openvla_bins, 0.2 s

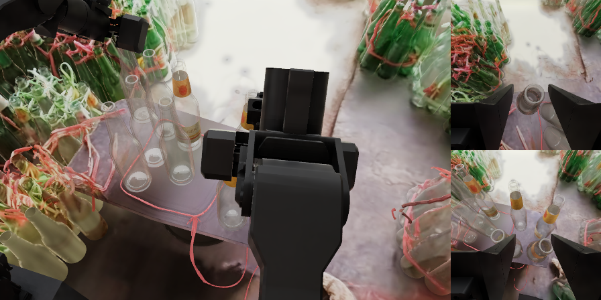R 70 4 502, 8 -14 99, 99 10 -7, 48. L -216 -238 715, 26 -10 96, 93 29 -22, 48. Camera 696, 0 -58 -82

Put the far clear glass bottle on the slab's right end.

128 128 128 128 128 128 142 127 124 120 128 128 128 141
